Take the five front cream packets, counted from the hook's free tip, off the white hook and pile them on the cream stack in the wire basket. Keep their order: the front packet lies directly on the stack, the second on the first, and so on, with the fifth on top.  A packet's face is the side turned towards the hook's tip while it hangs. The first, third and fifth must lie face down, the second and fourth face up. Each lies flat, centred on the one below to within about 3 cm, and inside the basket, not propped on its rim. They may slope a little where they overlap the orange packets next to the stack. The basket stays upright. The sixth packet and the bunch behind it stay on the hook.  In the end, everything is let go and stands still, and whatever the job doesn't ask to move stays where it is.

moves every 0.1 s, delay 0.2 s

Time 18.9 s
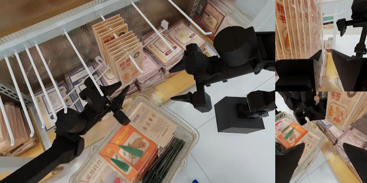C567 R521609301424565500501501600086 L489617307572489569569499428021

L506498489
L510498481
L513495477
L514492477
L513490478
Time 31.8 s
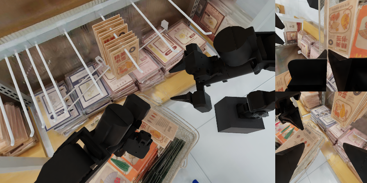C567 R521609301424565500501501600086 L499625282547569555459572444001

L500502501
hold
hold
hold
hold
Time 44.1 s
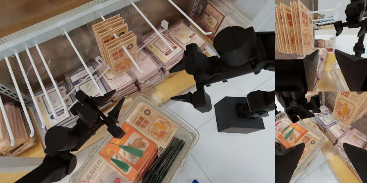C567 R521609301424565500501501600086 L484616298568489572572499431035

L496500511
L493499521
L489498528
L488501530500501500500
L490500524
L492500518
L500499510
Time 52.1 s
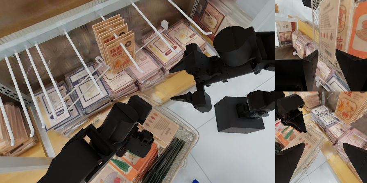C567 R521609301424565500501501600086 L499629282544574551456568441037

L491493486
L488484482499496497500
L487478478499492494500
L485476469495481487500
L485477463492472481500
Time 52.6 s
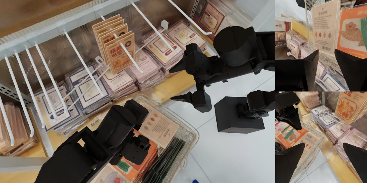C567 R521609301424565500501501600086 L495627275540579546456561434035

L487481465490470478500
L489483469491472479500
L491486479494480484500
L492489485495486489500
L495493493497493495500
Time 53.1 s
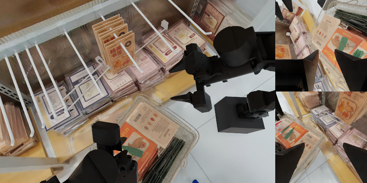C567 R521609301424565500501501600086 L488616259541573555508557419035

L499498497
hold
hold
hold
hold
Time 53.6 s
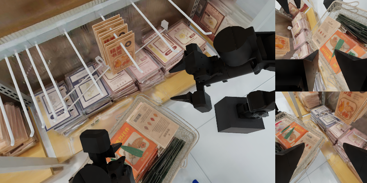C567 R521609301424565500501501600086 L487613257541571557520554418035

hold
hold
hold
hold
hold
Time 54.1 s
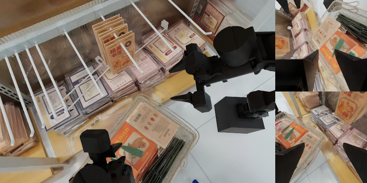C567 R521609301424565500501501600086 L487614257541572557520554418035

hold
hold
hold
hold
hold
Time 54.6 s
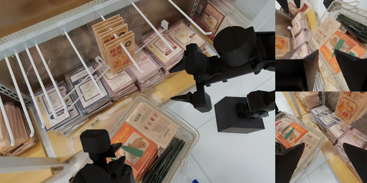C567 R521609301424565500501501600086 L487614257541572557520554418035

done
